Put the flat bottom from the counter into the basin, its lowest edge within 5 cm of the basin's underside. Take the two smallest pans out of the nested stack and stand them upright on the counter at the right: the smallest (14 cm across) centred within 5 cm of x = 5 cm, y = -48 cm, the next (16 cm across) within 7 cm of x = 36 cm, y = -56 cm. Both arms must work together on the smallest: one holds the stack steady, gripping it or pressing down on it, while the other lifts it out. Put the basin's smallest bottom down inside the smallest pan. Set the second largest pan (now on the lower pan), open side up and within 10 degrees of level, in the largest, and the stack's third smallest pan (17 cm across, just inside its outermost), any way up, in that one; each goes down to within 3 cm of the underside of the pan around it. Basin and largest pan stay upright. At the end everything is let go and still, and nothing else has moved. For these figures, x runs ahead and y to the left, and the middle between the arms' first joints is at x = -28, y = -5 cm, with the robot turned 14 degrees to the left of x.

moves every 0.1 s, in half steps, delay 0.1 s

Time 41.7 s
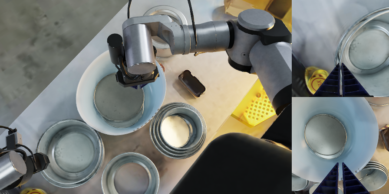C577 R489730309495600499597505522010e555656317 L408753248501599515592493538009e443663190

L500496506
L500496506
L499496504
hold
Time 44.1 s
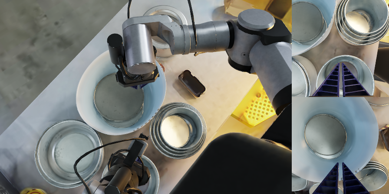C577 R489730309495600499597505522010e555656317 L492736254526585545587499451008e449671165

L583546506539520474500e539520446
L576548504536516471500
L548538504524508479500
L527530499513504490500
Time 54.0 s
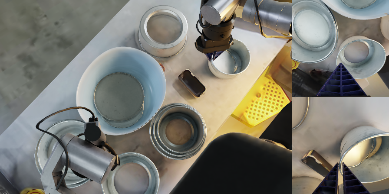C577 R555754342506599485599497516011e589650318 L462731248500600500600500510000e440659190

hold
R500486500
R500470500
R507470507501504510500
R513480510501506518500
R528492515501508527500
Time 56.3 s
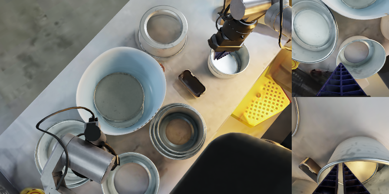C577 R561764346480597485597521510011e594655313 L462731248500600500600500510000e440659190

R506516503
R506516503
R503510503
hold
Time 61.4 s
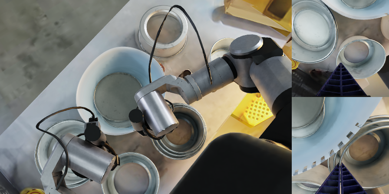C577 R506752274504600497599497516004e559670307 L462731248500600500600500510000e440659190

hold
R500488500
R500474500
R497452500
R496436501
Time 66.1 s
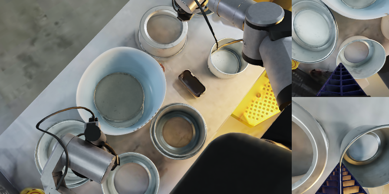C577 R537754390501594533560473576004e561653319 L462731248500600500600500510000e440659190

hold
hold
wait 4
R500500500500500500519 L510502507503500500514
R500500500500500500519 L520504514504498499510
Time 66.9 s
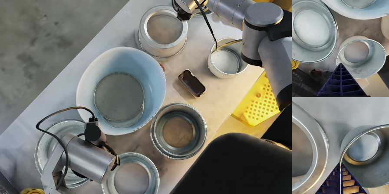C577 R536754391501594533560473575006e560653319 L462731248500600501599500510002e440659191

R500500500500500500513 L550510535510498499506
L570516549516498499500e518512530
R500486494 L591518560520500498500e526518536
R500472489 L592518567521500499500
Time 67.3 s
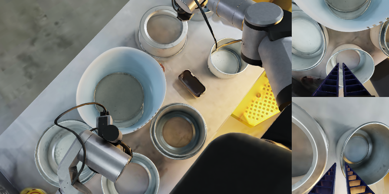C577 R536753390500594533560473575021e562653320 L473733256500600510599499513010e444662195

R502460479 L604526567521500496500
R501454466 L599534560520498498500
R497446445 L588544545510500499500
R496440426 L579550532
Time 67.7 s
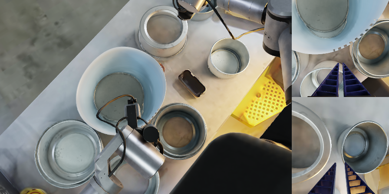C577 R536744386501594533561473574021e572646322 L493739270501597525599496513010e454668203

R494456436 L549538519
R496472459 L530526510
R500488480 L511512506
R503496494 L506504500
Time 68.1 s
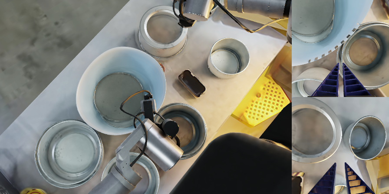C577 R535735375500594533560473575021e581640324 L502745274501597525599496513010e462671208

R504500499
R504500499
hold
hold
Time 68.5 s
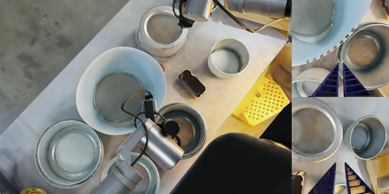C577 R535735375500594533560473576021e582639324 L503746274501597525599496513010e462672208

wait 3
L503510503
L506518503
L504518501
L501518501
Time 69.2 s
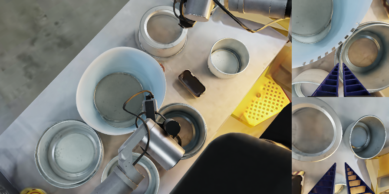C577 R535735375500594533560473575021e582639324 L503748275501597525599496513010e463672209

L500516500
L501516499e497494506
L500514500e496492510
L496514501
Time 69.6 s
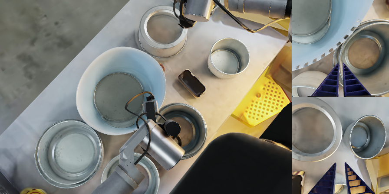C577 R535735375501594533560473575021e582639324 L504751275501597525599495513010e464672209

L497508500
hold
hold
hold
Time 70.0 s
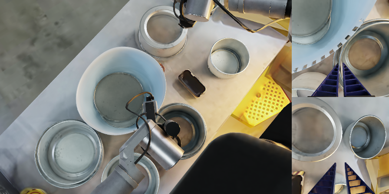C577 R535735375501594533560473575021e582639324 L504753275501597525599496513010e464672209

L500500500500500500490
L500500500500500500490
hold
hold
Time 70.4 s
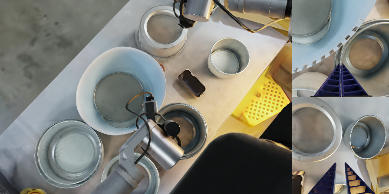C577 R535735375501594533560473575021e582639324 L504753275501597525599496513004e464672209

hold
L501488499
L501476499
L501458501
L500450503
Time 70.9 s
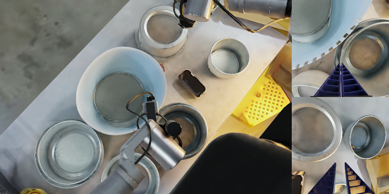C577 R535735375501594533560473575021e582639324 L504750274501597524599496513004e463671210

L503424503
L501402501
L501390507
L499392504e473442532
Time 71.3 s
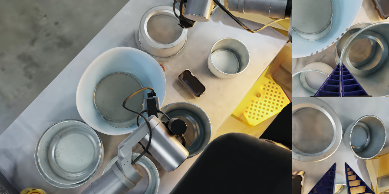C577 R535735375501594533560473575021e582639324 L505734273501597524599496513004e459666212

L470420501e456440515
L441448499
L404476493
L380488488
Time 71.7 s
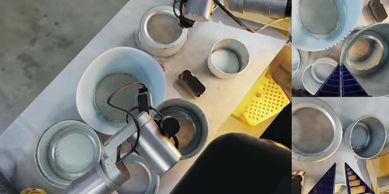C577 R535735375501594533560473575021e582639324 L496720272501597524599496512004e451657212

L365496483
L370496484
L366500482
L365500481
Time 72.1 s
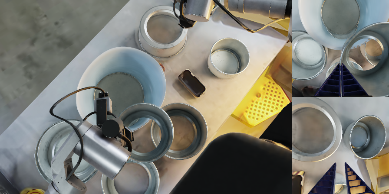C577 R535735375501594533560473575021e582639324 L469719268501597524599496511004e439652197

L366502476
L363502474
L363506471
L363506471e492494466
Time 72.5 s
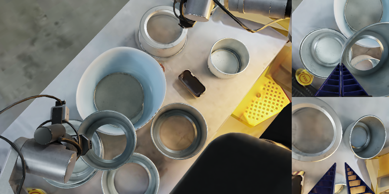C577 R535735375501594533560473575021e582639324 L441720263501597525599496511004e433648185

L373506470e498500477
L383504471
L415502482
L442498489
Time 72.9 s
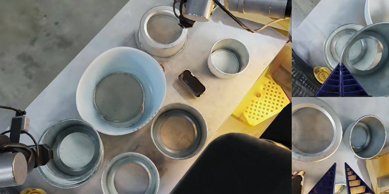C577 R535735375501594533560473575021e582639324 L417722257501597524599496512004e432647180

L476496498
L491494503
L499494504
L499494504
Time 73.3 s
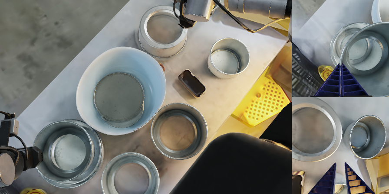C577 R535735375501594533560473575021e582639324 L412723255501597524599496513004e432646180

L499494504
L499494504
L497496503
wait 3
L499514501
L496528501
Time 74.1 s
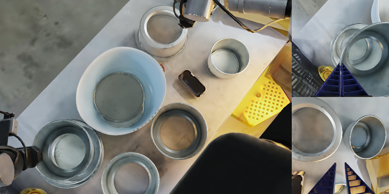C577 R535735375501594533560473575021e582639324 L412722256501597525599496513004e432646180

L499550499
L500562497
L503568494
L503568494
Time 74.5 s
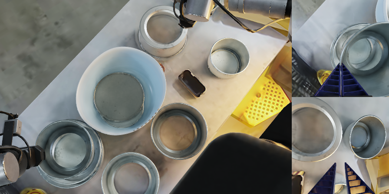C577 R535735375501594533560473575021e582639324 L411731257501597526599496513004e434650182

L503568494
L503566494
L502550493
L500536494
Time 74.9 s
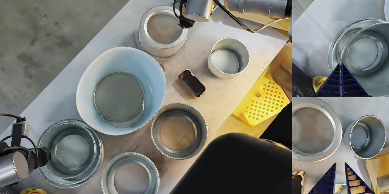C577 R535735375501594533560473575021e582639324 L411744257501597526599496513004e437655185

L500526497
L504524496
L503522497
L503522497
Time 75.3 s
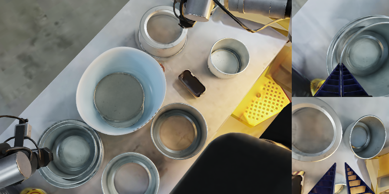C577 R535735375501594533560473575021e582639324 L411749257501597526599496513004e438657187

L501514496
L503508494
L503506497
L503504497
